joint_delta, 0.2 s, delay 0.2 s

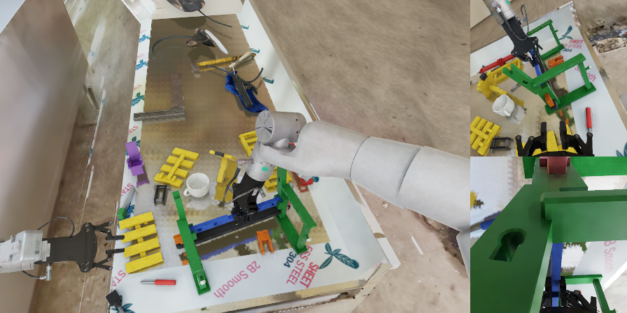R joints 111 7 -126 -54 -116 -17 -70, 502 8 84, -10 33 -94, -97 -23 2, 9. L joints -115 74 128 -81 -67 -31 -69, 430 264 140, 18 -90 -40, -92 0 -40, 18. Camera 121 71 694, 68 -10 -73, -15 -99 0

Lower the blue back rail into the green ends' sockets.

R498499499502498506500519 L500500500500500500500499
